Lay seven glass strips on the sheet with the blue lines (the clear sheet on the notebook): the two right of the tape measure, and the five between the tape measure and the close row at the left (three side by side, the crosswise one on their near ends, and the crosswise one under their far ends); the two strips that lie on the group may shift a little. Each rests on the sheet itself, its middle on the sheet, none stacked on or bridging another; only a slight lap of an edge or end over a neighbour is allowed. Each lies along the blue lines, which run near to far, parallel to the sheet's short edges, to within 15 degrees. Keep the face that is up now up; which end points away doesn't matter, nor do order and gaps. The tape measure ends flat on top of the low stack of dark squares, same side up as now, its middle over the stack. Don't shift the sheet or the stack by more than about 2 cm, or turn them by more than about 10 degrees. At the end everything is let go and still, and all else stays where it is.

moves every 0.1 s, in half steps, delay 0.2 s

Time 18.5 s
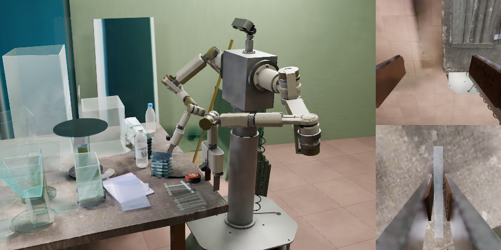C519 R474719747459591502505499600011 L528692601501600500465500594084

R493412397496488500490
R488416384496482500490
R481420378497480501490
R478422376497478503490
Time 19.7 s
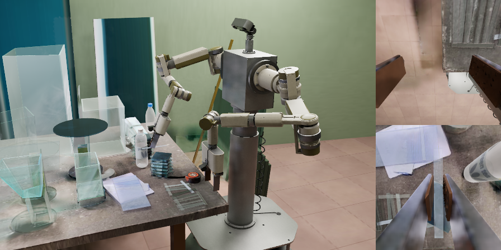C519 R449684682463592484472506596011 L528692601501600500465500594084

R395558448498494499490
R410584456498496499490
R439608469
R462620482
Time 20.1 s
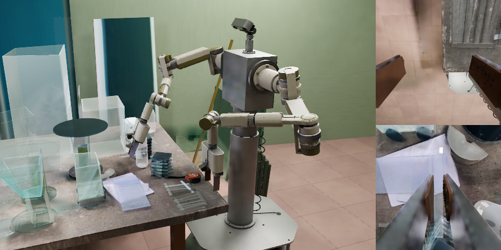C519 R425694670464591479466508594011 L528692601501600500465500594084

R486604491
R501582498
R504550500
R504530501
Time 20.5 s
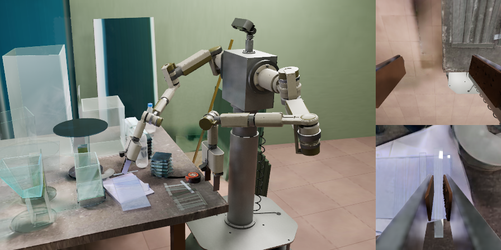C519 R420715667464591479466508594011 L528692601501600500465500594084

R501512498
hold
hold
hold
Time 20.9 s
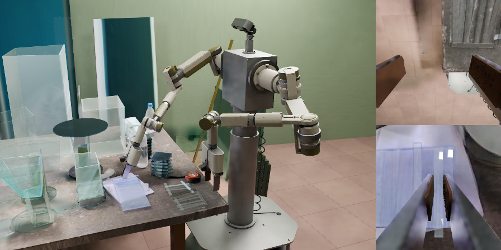C519 R420719667464591480466507594011 L528692601501600500465500594084

hold
R500498500500500500514 L495504519499508502500
R500498500500500500511 L488508538499516502500
R499478502 L478512571499528504500
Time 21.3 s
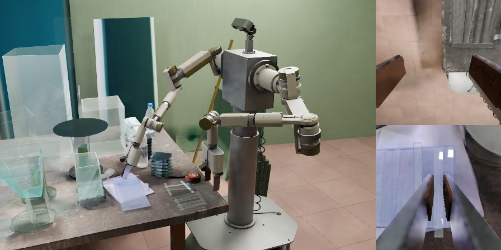C519 R420719667464591480466507594018 L527692601500600500467500594084

R499458502 L470518598498540506500
R497422509502500501500 L466522620499548508500
R495394519 L463524629501550509500
R495378537 L464526632502552507500
